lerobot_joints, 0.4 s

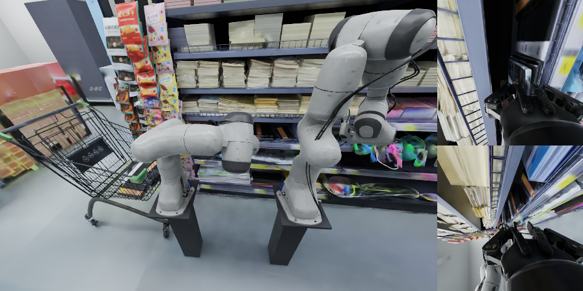R joints -97 0 36 -156 64 100 111, 322 -434 165, 62 70 -35, -23 -26 -94, 35. L joints 66 -75 -127 -150 -36 214 -154, 488 45 87, 94 2 -35, -35 1 -94, 23. Camera -526 -7 689, 80 11 -58, 10 -99 -6
{"right_j1.pos": -97.2, "right_j2.pos": 0.1, "right_j3.pos": 35.7, "right_j4.pos": -156.2, "right_j5.pos": 63.6, "right_j6.pos": 100.0, "right_j7.pos": 111.4, "right_grip.pos": 40, "left_j1.pos": 65.5, "left_j2.pos": -75.3, "left_j3.pos": -126.5, "left_j4.pos": -149.7, "left_j5.pos": -35.8, "left_j6.pos": 214.2, "left_j7.pos": -153.7, "left_grip.pos": 27}

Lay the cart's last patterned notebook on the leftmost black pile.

{"right_j1.pos": -97.2, "right_j2.pos": 0.1, "right_j3.pos": 35.7, "right_j4.pos": -156.2, "right_j5.pos": 63.6, "right_j6.pos": 100.0, "right_j7.pos": 111.4, "right_grip.pos": 40, "left_j1.pos": 62.8, "left_j2.pos": -71.1, "left_j3.pos": -127.7, "left_j4.pos": -152.3, "left_j5.pos": -38.3, "left_j6.pos": 213.9, "left_j7.pos": -151.5, "left_grip.pos": 27}
